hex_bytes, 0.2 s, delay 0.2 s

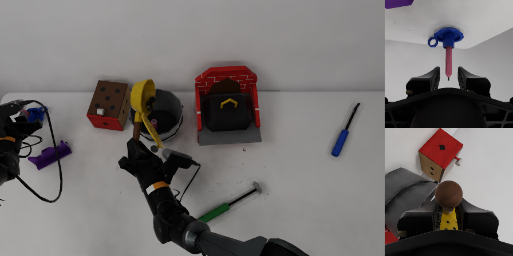R -143 652 271, -46 20 87, -57 -82 -11, 17. L -476 674 359, -32 49 81, -93 0 -36, 32. Camera 776, 0 90 44, 100 0 0

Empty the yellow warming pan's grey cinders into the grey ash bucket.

7CC8317BE7A082F9C1FFF800800800800800800AEE
